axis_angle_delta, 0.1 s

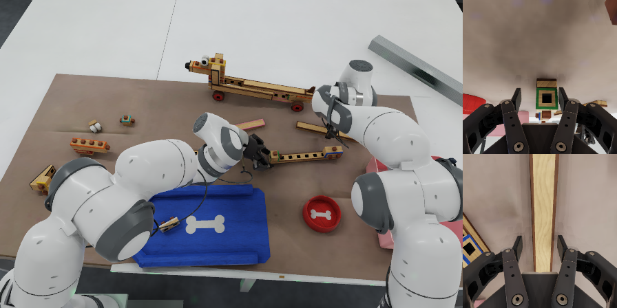R 702 -368 20, 0 -1 -100, 98 -20 0, 55. L 549 -128 30, 9 -70 -71, 99 15 -2, 57. Camera 0 -1 975, 51 1 -86, 6 -100 2

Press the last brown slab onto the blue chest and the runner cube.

right position: 0.6 0.1 -0.2; rotation: 0.79 -0.53 0.31 0.5; gripper: 5.5
left position: 1.1 -0.9 -0.6; rotation: -0.26 -0.92 0.29 0.8; gripper: 5.7
